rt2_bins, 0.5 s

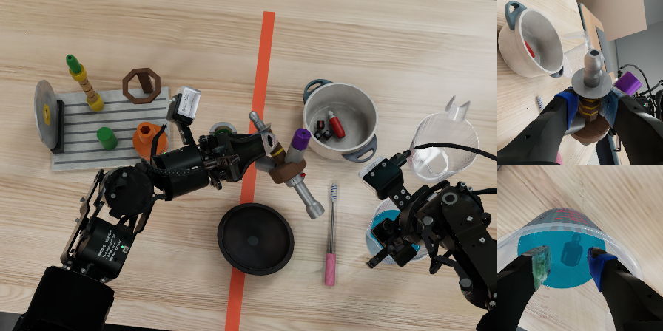R 267 -219 47, 14 9 -99, 73 -69 4, 30. L 337 -25 154, 51 -83 -21, -25 -38 89, 19. Camera 58 -32 897, 31 4 -95, 12 -99 0

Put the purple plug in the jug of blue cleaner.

0 126 128 165 128 127 126 174 128 128 128 128 128 128 245
